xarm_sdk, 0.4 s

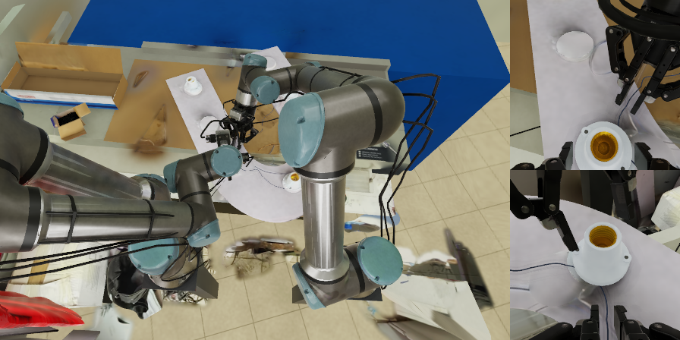R 422 113 37, -47 19 -86, 38 92 -1, 19. L 338 138 75, 49 10 -87, 21 -98 0, 65. Camera -144 39 942, 46 0 -89, 5 -100 2
right.set_servo_cartesian([421.6, 112.8, 36.7, -179.5, -30.3, 157.2])
right.set_gripper_position(185)
left.set_servo_cartesian([338.0, 138.4, 74.7, 179.7, -29.9, 12.2])
left.set_gripper_position(634)

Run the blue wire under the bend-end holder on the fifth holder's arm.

right.set_servo_cartesian([420.2, 114.2, 31.3, -179.5, -30.3, 157.4])
right.set_gripper_position(178)
left.set_servo_cartesian([341.2, 139.1, 68.3, 179.7, -29.7, 12.2])
left.set_gripper_position(637)
